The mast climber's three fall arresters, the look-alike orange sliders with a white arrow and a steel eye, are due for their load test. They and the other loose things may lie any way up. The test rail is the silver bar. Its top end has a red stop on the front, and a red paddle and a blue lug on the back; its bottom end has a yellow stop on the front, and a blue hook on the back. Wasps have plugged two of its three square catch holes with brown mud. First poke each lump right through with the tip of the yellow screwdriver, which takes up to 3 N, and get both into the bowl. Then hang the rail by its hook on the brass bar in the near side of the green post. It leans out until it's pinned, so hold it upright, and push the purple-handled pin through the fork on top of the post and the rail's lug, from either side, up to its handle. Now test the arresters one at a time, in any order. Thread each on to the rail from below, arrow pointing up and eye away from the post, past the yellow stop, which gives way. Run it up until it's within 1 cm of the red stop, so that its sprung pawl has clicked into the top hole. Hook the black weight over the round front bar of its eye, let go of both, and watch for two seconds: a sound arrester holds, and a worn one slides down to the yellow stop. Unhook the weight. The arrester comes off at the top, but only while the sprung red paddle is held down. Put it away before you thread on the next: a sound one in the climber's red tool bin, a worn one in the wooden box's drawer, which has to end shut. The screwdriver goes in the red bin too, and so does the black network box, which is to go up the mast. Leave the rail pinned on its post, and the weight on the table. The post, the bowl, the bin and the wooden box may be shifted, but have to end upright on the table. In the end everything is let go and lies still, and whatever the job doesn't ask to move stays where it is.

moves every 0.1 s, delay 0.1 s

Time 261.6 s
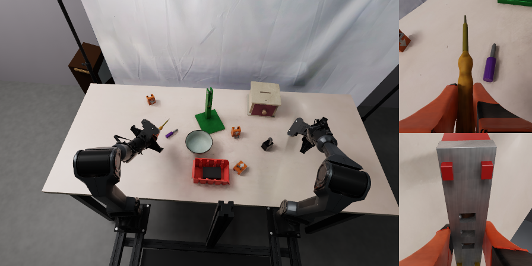C557 R624701380537578549548438562028 L454714388532559574578528444016

R473475526518492503490 L512485508510515505490
R475477523516493503490 L511486507509513504490
R471475522516492504490 L512486506509514504490
R467473521516491505490 L512486505510515504490
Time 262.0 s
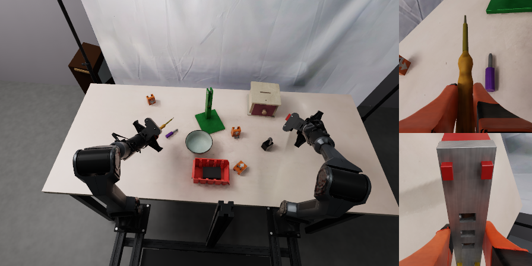C557 R617695387532570564545430555028 L457711389539556573567538436016

R469475519515491505490 L511487504509514504490
R466474518515490505490 L512488502509515504490
R463473516516489506490 L512488501509516505490
R466474513514490506490 L511489501508514504490
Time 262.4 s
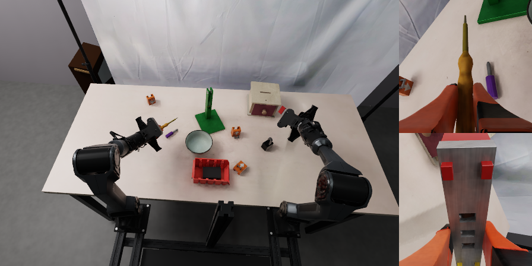C557 R608688393523561576544424548028 L459708390546553571553547430016

R463473511514490507490 L511489500508515504490
R460472510514489508490 L511490499508516504490
R462474508513489509490 L510490498507515504490
R461473506512488510490 L510491496507515504490
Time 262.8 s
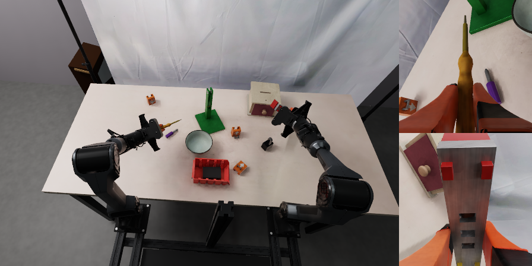C557 R597682396511552585543421543028 L461706390554552567538555426016

R458473503512487510490 L509492495507516504490
R460474502511488509490 L509493495506515503490
R458475499510487510490 L509493493506515503490
R457474496510486511490 L508494491506516504490
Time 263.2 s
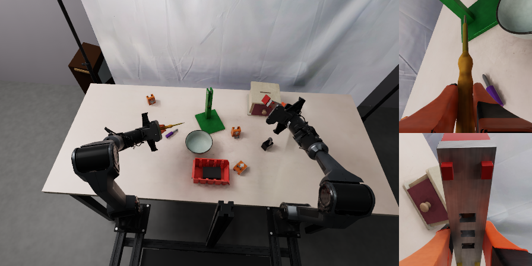C557 R586676398496542591545420539028 L463705389560552561523562425016

R460476495509487511490 L507494492506515504490
R458476492508486510490 L507496491505515504490
R457476490507485511490 L506497489505516503490
R460477489507486510490 L505497489504514503490
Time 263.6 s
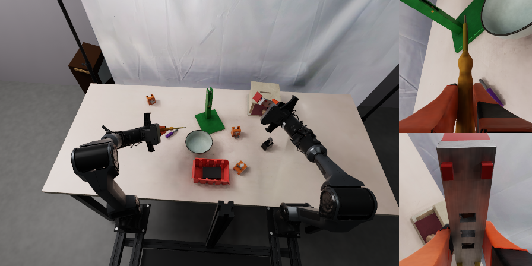C557 R574670397480534592547421539028 L464705386566553554506567426016

R459478486506485510490 L505497491503512502490
R458478483506485511490 L505497493503510501490
R461479483505486510490 L504496494502508499490
R461479480504485510490 L503496496501505498490
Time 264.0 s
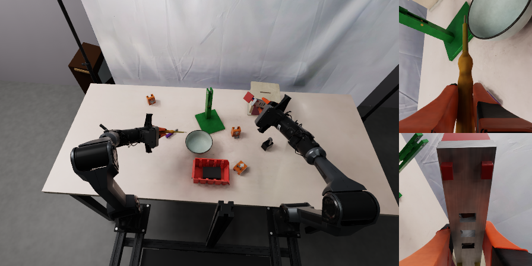C557 R562665393464526590548423542028 L465705384569554548494570429016

R461479477503484511490 L503496497501503498490
R464481478503484510490 L503496498500502497490
R464483475502484510490 L503496498500502497490
R463483472501483510490 L503496498500501497490
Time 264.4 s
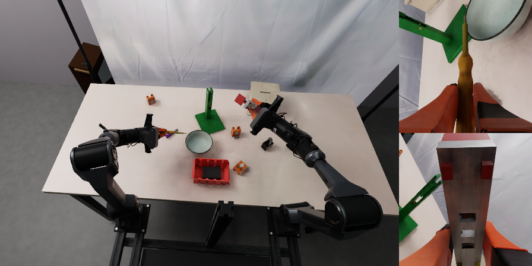C557 R550660387448520583548426547028 L465705383570554547492570429016

R467485474500485509490 L502497499
R464492481497483509490 L501498499
R461499486494482509490 L501499500
R460510497490483507490
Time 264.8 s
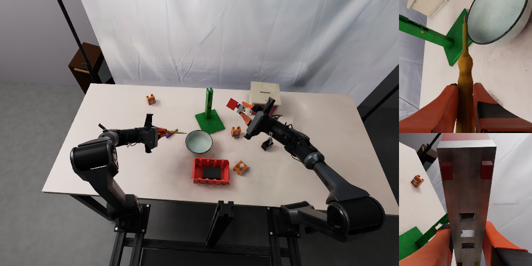C557 R540658380434516573545431556028 L465704383571553546493571430016

R461517506488485506490
R467518509489488505490
R469520509488489504490
R469522508488489504490
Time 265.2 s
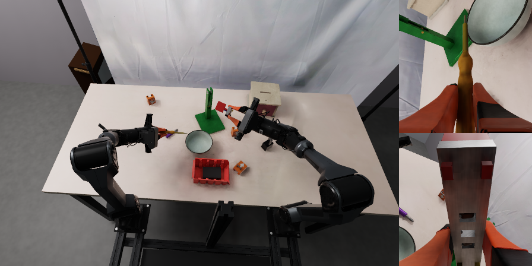C557 R529665382423521560539441571028 L465704383571553546493571430016

R470522507488489504490
R470524505488489504490
R470526504488489504490
R471525503488489504490
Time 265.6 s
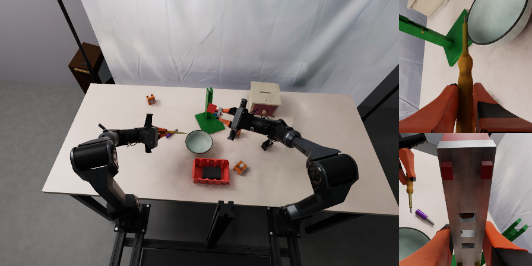C557 R520675386417528548532453582028 L465704383571553546493571429016

R472527500487490504490
R472528498487490504490
R473528497487490504490
R473530496487490504490
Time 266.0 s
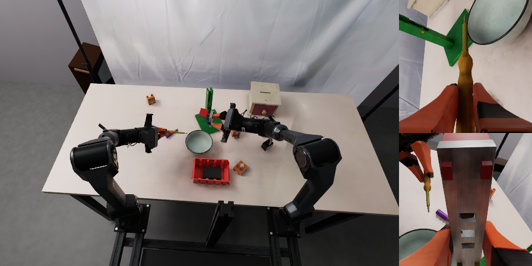C557 R512687387412532535524467591028 L465704383571553546493571429016

R474531494487490503490
R475531493487490503490
R478528491488491503490
R481524491489492503490
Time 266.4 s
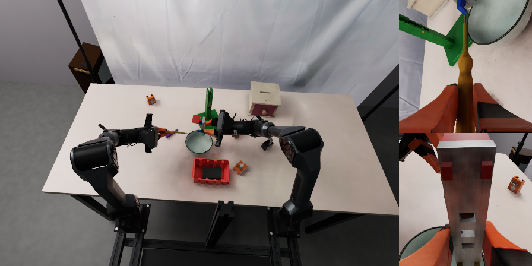C557 R505700385409535521515481597028 L465704383571553546493571429016

R484519491491493503490
R486514492492494503490
R488510493494495503490
R490505495495496503490
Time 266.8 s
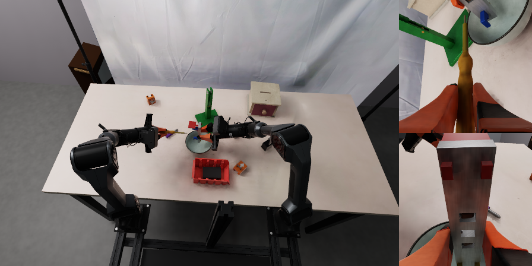C557 R501708383408537512510491599028 L465704383571553546493571429016

R491503495496497503490
R492502495497497503490
R492503495497497503490
R492503495497497503490
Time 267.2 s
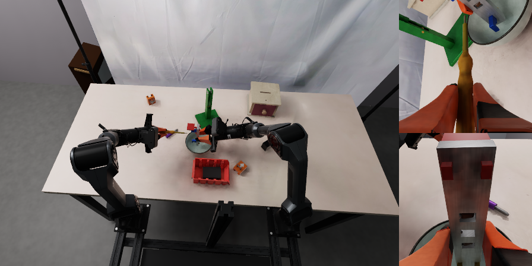C557 R500711382407537509508495600028 L465704383571553546493571429016

R492502495497497503490
R493501495497497503490
R494498496498498503490
R495496497499498503490
